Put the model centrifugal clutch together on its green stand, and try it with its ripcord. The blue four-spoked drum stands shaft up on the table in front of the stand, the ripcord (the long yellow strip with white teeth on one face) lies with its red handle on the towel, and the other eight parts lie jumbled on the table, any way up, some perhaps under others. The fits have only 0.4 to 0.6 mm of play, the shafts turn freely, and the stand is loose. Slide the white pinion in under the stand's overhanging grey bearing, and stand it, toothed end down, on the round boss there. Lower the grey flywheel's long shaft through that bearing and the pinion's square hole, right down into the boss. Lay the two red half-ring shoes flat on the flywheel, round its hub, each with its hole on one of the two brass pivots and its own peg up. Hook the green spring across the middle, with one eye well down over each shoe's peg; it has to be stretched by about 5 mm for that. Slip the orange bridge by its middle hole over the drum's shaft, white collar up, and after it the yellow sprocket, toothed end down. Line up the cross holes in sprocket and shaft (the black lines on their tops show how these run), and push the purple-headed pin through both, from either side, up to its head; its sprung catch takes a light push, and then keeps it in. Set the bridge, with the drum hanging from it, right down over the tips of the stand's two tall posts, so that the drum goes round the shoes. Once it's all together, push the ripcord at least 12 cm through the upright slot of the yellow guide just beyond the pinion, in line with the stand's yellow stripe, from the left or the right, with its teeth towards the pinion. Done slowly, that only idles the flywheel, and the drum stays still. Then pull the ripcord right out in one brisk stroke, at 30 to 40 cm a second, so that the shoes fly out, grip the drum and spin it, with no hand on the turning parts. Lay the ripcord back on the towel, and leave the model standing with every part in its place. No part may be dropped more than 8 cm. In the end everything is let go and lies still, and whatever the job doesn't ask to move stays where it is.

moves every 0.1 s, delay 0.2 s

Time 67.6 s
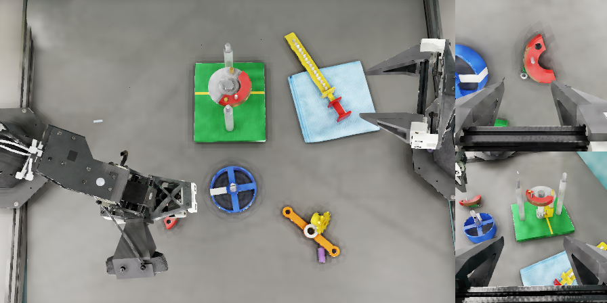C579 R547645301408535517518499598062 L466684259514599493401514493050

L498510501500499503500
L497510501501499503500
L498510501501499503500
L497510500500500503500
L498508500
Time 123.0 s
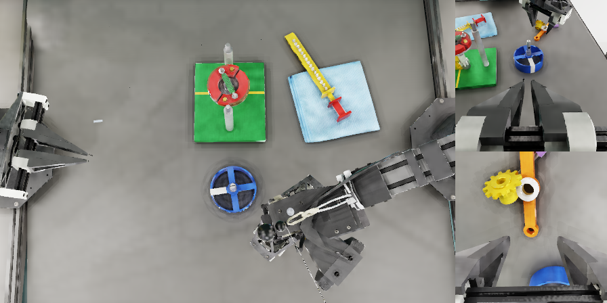C579 R524689255517599501435512425048 L442648276593535487487499401005

R500494499
R500496500
hold
hold
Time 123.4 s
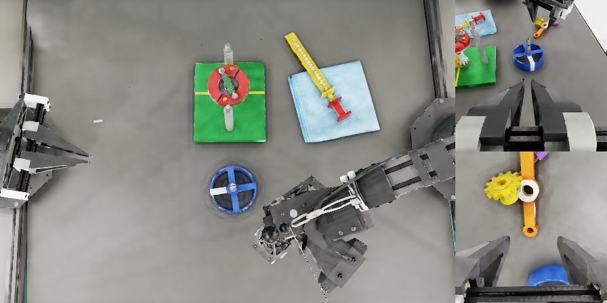C579 R524688254516599501436511424048 L442649275592536487487500401005

hold
hold
hold
hold
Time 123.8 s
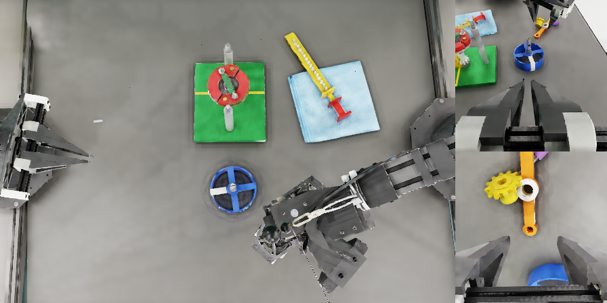C579 R524687254515599501436511424048 L442649275592536488487500401005

R503503502498501502492
R505503504496502504492
R506509504494501507488
R506514505493501509491
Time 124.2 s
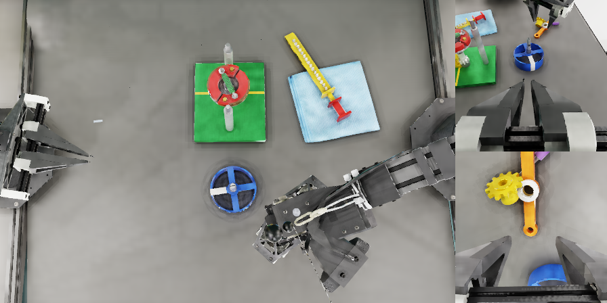C579 R525687254514599500436509424043 L442649275592536488487499401005

R504516505494502509491
R503515505495502507494
R503517504498502503500
R504519503500502499500
